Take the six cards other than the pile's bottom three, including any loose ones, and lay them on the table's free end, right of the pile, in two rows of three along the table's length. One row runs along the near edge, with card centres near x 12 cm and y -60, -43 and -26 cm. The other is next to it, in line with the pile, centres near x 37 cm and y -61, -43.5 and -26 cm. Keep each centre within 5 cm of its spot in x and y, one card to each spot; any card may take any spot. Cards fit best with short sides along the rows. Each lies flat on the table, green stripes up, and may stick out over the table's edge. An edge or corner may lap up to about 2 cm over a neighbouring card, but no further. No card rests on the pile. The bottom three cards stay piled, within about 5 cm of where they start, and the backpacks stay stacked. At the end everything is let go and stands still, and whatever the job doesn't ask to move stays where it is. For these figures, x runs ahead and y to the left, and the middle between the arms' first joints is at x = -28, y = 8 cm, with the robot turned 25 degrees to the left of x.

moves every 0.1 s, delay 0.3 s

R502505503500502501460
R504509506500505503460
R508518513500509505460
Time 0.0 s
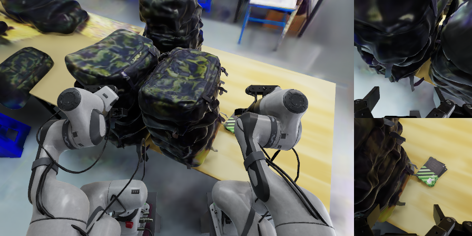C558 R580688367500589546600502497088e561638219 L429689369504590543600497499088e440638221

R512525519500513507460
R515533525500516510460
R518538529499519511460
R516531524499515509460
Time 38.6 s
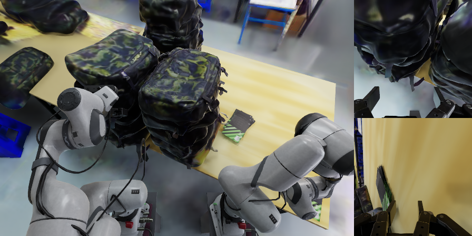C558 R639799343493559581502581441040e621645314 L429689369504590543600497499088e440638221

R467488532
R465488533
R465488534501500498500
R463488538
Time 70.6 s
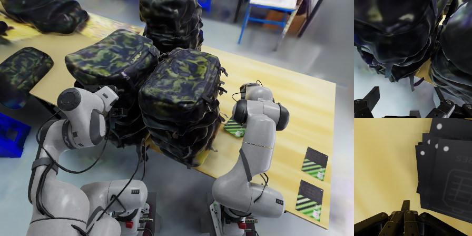C558 R627806460490587549440534428000e586674356 L429689369504590543600497499088e440638221

R504508509
R501502505
R500498502
R498496497
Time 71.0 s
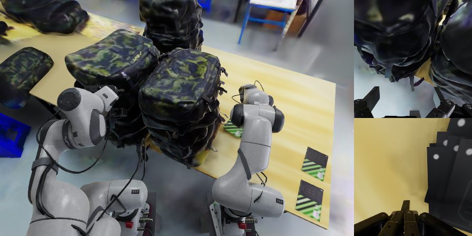C558 R629811463491587549440534428000e586681358 L429689369504590543600497499088e440638221

R496496492
R493496488
R491495484
R490492482
R490489481
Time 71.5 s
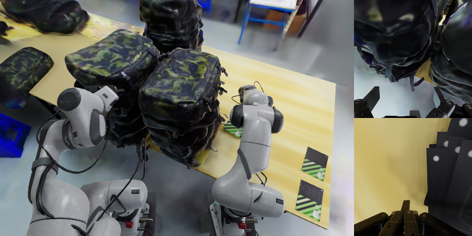C558 R629813463491587548440534427000e586683358 L429689369504590543600497499088e440638221

R490486481
R490484479
R490485478
R489486476
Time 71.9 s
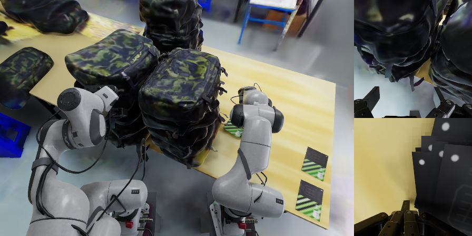C558 R627814460490587548440534427000e586681358 L429689369504590543600497499088e440638221

R489487476
R488487475
R488488475
R488488474
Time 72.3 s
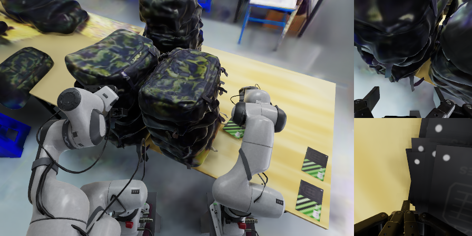C558 R625813456490587549440534428000e587677357 L429689369504590543600497499088e440638221

R488489474
R488489473
R488490473
R487490472
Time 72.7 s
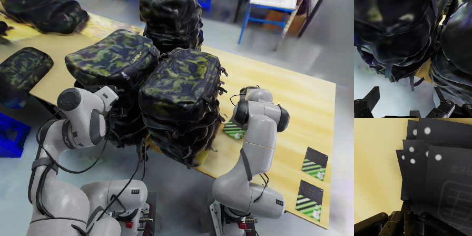C558 R623812452490587549440534428000e588674356 L429689369504590543600497499088e440638221

R488490472
R488489472
R488489472
R487490472
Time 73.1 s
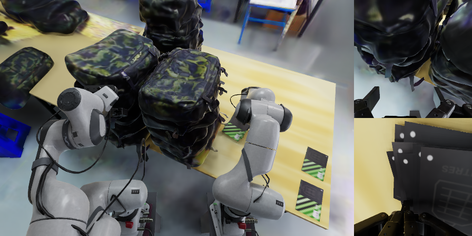C558 R621811448490586549440534428000e588670355 L429689369504590543600497499088e440638221

R487490471e507477489
R488490471e507478489
R488490472
R489490472
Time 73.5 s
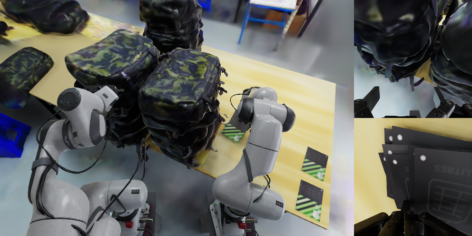C558 R619811443490586550440534428000e589667353 L429689369504590543600497499088e440638221

R489490472
R488490472
R488490472498500498500
R488489472498500498500
